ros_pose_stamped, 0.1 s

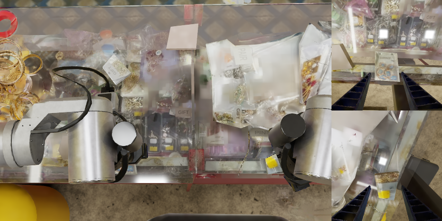R 254 -207 19, 3 -8 -100, -94 -33 -1, 63. L 263 134 37, 9 0 -100, 7 -100 1, 63. Camera 154 4 893, 24 4 -97, 0 -100 -4
right_pose: {position: {x: 0.2544, y: -0.2072, z: 0.0194}, orientation: {x: 0.814, y: -0.579, z: 0.037, w: 0.023}}
right_gripper: {position: 0.0632}
left_pose: {position: {x: 0.2633, y: 0.1345, z: 0.0374}, orientation: {x: 0.998, y: 0.033, z: 0.044, w: 0.002}}
left_gripper: {position: 0.0626}

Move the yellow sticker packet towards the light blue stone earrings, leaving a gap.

right_pose: {position: {x: 0.2535, y: -0.2073, z: 0.0123}, orientation: {x: 0.814, y: -0.579, z: 0.036, w: 0.023}}
right_gripper: {position: 0.0620}
left_pose: {position: {x: 0.2633, y: 0.1345, z: 0.0374}, orientation: {x: 0.998, y: 0.033, z: 0.045, w: 0.002}}
left_gripper: {position: 0.0628}
